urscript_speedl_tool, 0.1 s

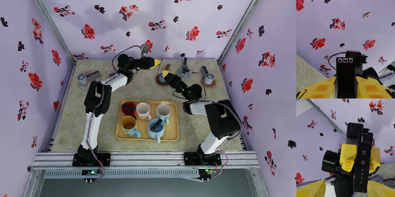R 93 668 553, -74 -32 59, 22 71 67, 47. L 60 658 614, 98 -18 -7, -19 -78 -60, 19. Camera 960, 1 86 51, 100 -1 0

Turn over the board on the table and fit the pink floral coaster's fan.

speedl(in_tool([0.000, 0.000, 0.000, 0.00, 0.00, 0.00]), a=5) # right
rq_move(127) # right
speedl(in_tool([0.010, 0.017, -0.005, -0.03, 0.01, 0.05]), a=5) # left
rq_move(255) # left
